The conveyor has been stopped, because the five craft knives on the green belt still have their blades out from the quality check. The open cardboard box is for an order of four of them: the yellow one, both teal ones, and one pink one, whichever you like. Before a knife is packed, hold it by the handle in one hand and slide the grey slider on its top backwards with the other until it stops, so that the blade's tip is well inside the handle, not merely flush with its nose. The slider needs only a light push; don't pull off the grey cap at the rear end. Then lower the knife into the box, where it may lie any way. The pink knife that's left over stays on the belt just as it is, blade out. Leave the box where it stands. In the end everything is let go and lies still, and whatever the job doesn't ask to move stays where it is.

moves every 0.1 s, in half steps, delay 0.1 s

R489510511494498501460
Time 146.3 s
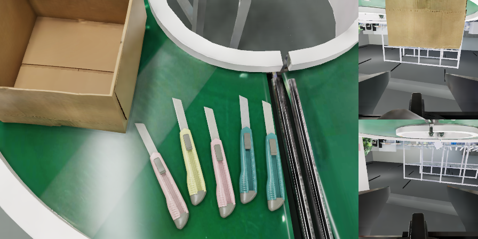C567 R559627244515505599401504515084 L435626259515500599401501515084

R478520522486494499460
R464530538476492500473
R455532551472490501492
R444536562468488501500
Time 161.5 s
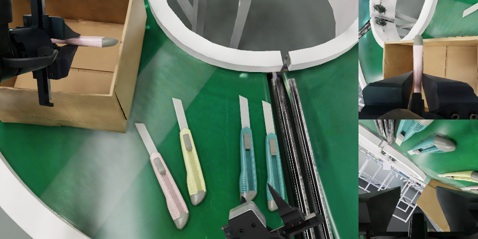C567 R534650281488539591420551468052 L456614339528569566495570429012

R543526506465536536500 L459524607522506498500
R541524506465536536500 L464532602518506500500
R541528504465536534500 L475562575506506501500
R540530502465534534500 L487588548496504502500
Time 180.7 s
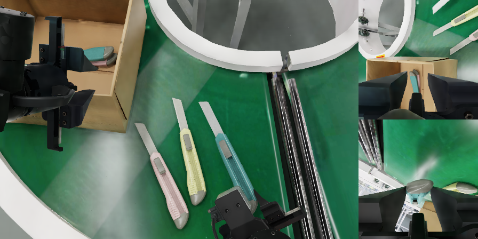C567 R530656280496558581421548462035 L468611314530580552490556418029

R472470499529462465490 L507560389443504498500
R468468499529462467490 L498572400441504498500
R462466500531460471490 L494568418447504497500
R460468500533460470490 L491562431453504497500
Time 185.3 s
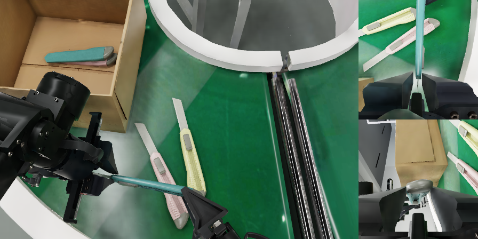C567 R501643279440506580500600493035 L472643286531595496485501401011

R489498495500494500490 L546494493499502492500
R485498493500492500490 L556490492499502490500
R481498490500490500490 L563488490499502488500
R479498488500488500490 L567488489499502486500
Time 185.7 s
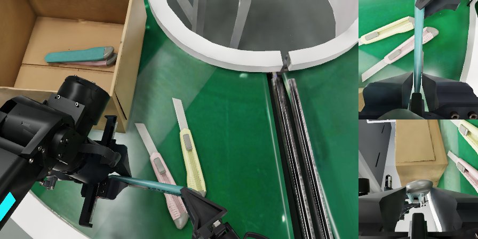C567 R500643279440506580500600493035 L478643284531595496484501401011

R475498487500486500490 L575486486498504482500
R470498485500484500490 L587484483496506478500
R466498483500480500490 L591480481496508476500
R460498480500478500490 L596478476495508472500
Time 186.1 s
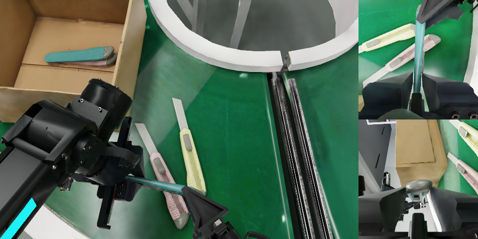C567 R501643279441506581500600492035 L483644284529596497485502401012

R451494475500474502490 L609474469493510469500
R449494473500472502490 L617472468492512465500
R447496469500470502490 L612472471492510465500
R444496467500468502490 L612470471492512465500
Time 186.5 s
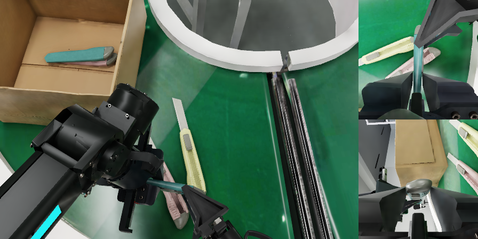C567 R501643280441507581500600492035 L492644283531595497485502401012

R444494467500468502490 L608470471494512464500
R440494464500466502490 L605468469494514462500
R440492464502466502490 L598466472494514462500
R438492462502464502490 L593466470494514462500
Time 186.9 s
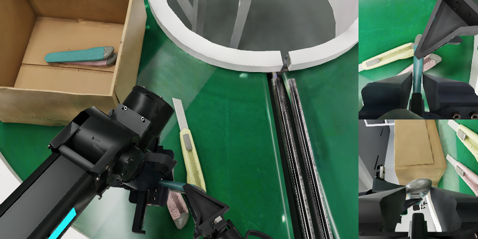C567 R502643280442508581500600491034 L495644283530595497486502401013

R436492460502464502490 L591466469492514463500
R436492460502464502490 L591466469492516463500
R436492460502462502490 L591466469494516462500
R434492460502462502490 L589466469494516462500
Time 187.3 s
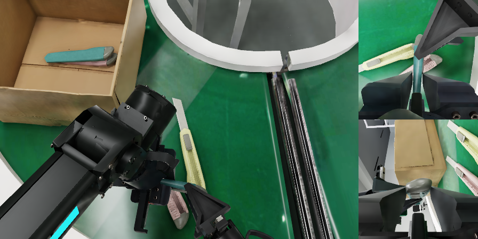C567 R502643281443508582500600491034 L496645283530595497486502401013

R434492460502462502490 L589466469494516462500
R434492460502462502490 L589466469494516462500
R448494467502470502490 L564476473495512472495
R465496473502480502490 L538484478496508480490
R476498480502486502490 L520492482499504488490
R489500489502492502490 L503498488500502496490
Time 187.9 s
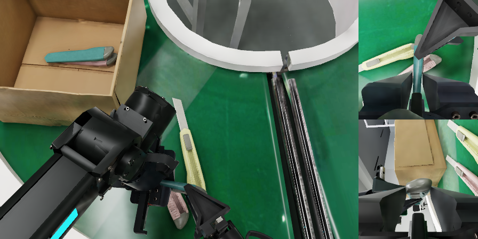C567 R502643280442507581500600491034 L496645282530595498486502401013

R491498493502494502519 L501498494
R496498496502498502519 L502498496500502498490
R500498496502498502513 L502498498500502498504
R508504499 L498496500
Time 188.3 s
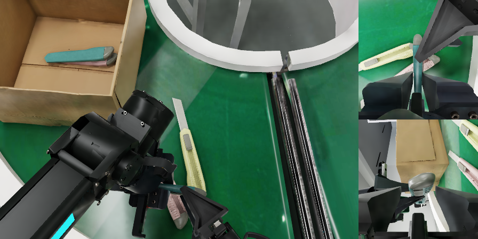C567 R500642279440505580499600493051 L495645281530595498486502401012

R521506492 L484488504504502500500
R533504487 L473482509506502499500
R541504488490508505500 L458464524516500498500
R541506492485514512500 L451452535524498500500
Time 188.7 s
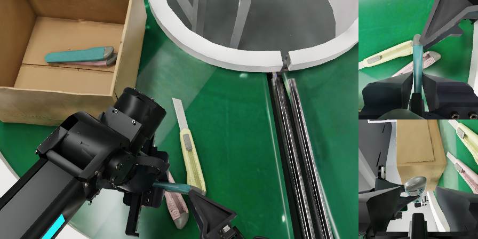C567 R504643277440505580499600492052 L492643283531595500486505401012

R532514503474520521500 L447434554534496501500
R523520512467526528500 L444422564540496502500
R516522518463530530500 L443418574544496502500
R512522521463532532500 L446416578548496501500
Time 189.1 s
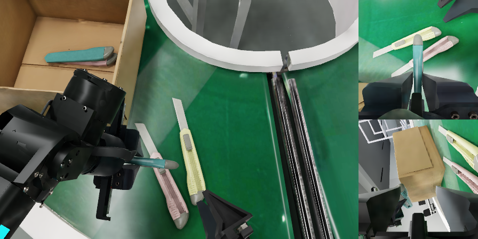C567 R509643277448510585484596479052 L482631292530593521490525404012

R510522521461532532491 L447424588546498501500
R510524521461532532491 L447432594544498500500
R508524521461532532494 L446444602540500500500
R506526519461532530500 L446454606538500500500
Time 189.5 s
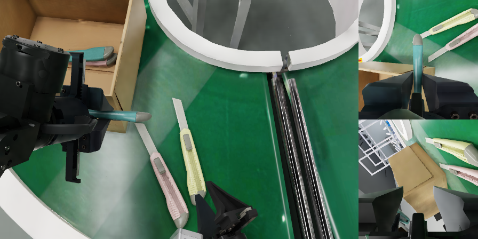C567 R509646281462521590460584464044 L471618308529584546493550414012

R506524519463530530500 L449462608536502500500
R506524519463530530500 L453468609534502499500
R504524520461532532500 L455472613532504497500
R502524518461532532500 L457478613530506497500
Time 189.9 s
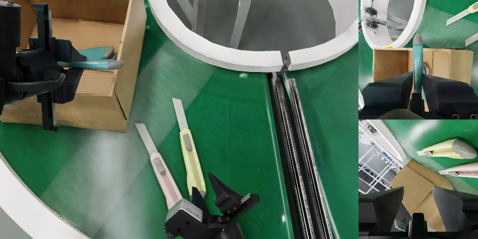C567 R509648285472535590437564456043 L460613328527573562495566425012

R504524518463532530500 L455488611526506497500
R504524518463530530500 L457496611524504500500
R504526518463530530500 L462520602520504500500
R504528516463530530500 L468540596514504499500
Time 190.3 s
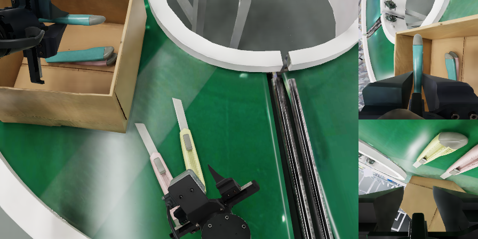C567 R508651290480549584419539457043 L451614349528564572496575434012

R504530516463532530500 L483568570504506500500
R502530516463530530500 L493590547494506501500
R499530514466526526500 L503600530490504501500
R499530512470524523500 L506604521488504501500
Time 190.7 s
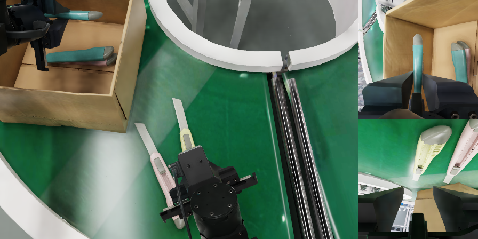C567 R508655294483564575406513467043 L446631361528565570496574433012

R497536506479516514500 L506594518490504501500
R496540504487510507500 L505586514492504501500
R496534502494506503500 L505566512494504503500
R496522502 L505552514498504502500
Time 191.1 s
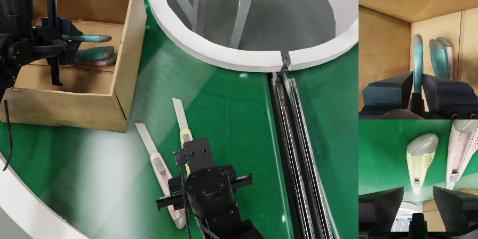C567 R507662295483571568403501476043 L446651363528573563495567426012

R496508504 L505538510498504500500
R502504504 L503530508
R504502502 L503518508
R504502502 L503512508502502500500
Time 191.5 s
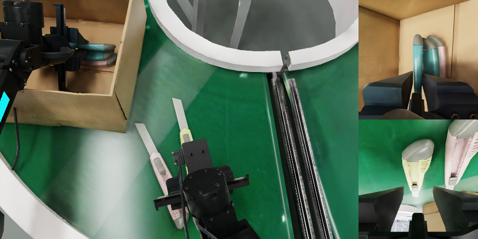C567 R506663295483571568403499476043 L447659364528574561494564424012

R504502502 L503508506
R504502504 L502502504
R504502502
hold
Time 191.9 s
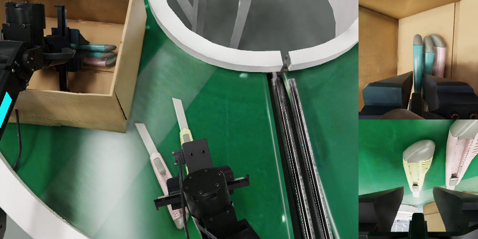C567 R506663295484571568403500477043 L447660364528575560494564424012

hold
hold
hold
hold
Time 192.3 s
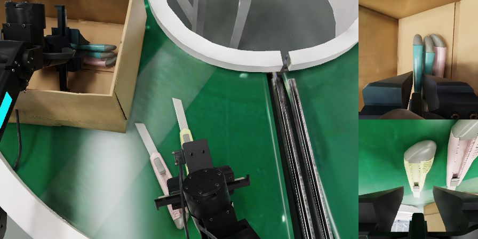C567 R506664295484571568403501477043 L447660364528574560494564424012

hold
R500516502 L502500500502502500519
R500530500 L500500500502502500519
R500534498 L500498500500500500512
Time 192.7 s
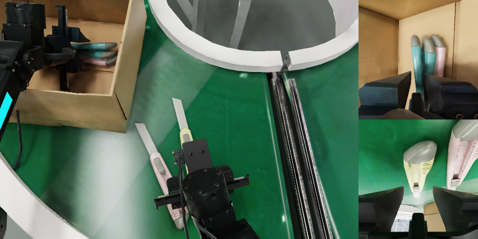C567 R506665295484571569403501477043 L447660365529574561493565425023

R500526498 L500498496
R500514502 L499482494500500500500
R500510500 L500468496504500500500
R506506497 L500440496508500499500
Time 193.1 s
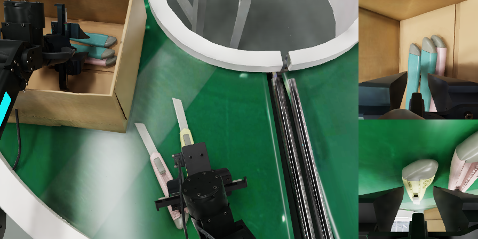C567 R506669295484571569403501477043 L447658364529574561493565424029

R510504495 L500418496512500499500
R511504487 L497396492514500499500
R510500481 L497384488516500498500
R510500477 L496380484518498498500
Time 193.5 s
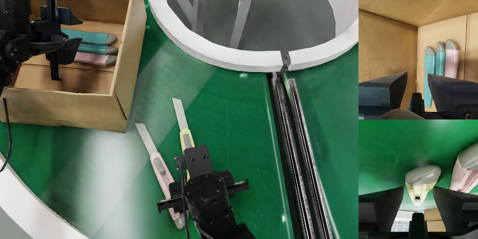C567 R507670294484571569403501477043 L448642363530569566493571430029

R508502475 L496380482520498498500
R506502475 L505392465514498499500
R505500473 L515402446508498499500
R504500478 L530430421498498500500
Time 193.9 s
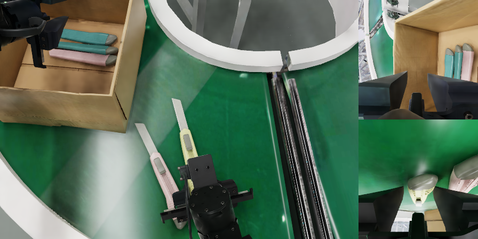C567 R509670290484571569403501477043 L448619358530561573494578437029

R504502481 L542456401490500501500
R503502488 L547482393482498502500
R501500492 L545496393478498502500
R502500496498500500478 L543508391476496502500
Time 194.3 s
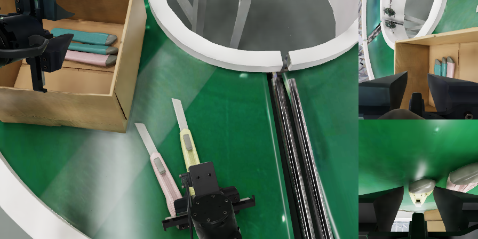C567 R509670287484571569403501476043 L457611339531566568493573432029

R502500496498500500478 L541514389474496503500
R502502496498500500488 L539520389470498501500
R502502496498500500488 L535524388466498501500
R503496494498500500488 L527536387458500502500
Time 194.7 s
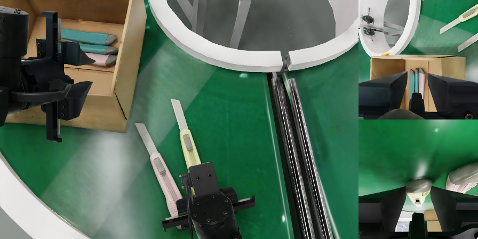C567 R509670287484571569403501476034 L466613318531577556491560421029

R503492492 L519546386452500503500
R508478483 L505558395448502499500
R514464476 L496564406443504498500
R517454470507490491490 L490556425449504497500
